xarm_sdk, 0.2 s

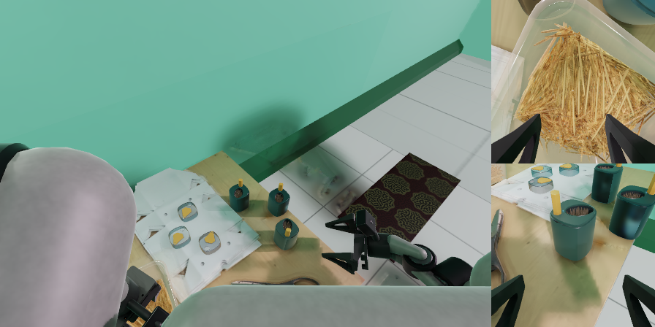R 358 -153 68, 29 89 -36, 95 -31 0, 85. L 191 275 79, -3 -6 -100, -88 48 -1, 55. Base. Camera 65 60 653, 69 0 -72, 0 -100 0
right.set_servo_cartesian([357.7, -153.4, 68.2, -179.5, -68.8, 71.2])
right.set_gripper_position(802)
left.set_servo_cartesian([191.3, 274.7, 79.4, -179.6, -3.7, -118.9])
left.set_gripper_position(524)
base.move(0.0, 0.0, 0.0)

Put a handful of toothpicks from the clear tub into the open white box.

right.set_servo_cartesian([357.7, -153.4, 68.2, -179.4, -68.8, 71.1])
right.set_gripper_position(810)
left.set_servo_cartesian([187.9, 280.7, 66.7, -179.8, -2.7, -118.5])
left.set_gripper_position(527)
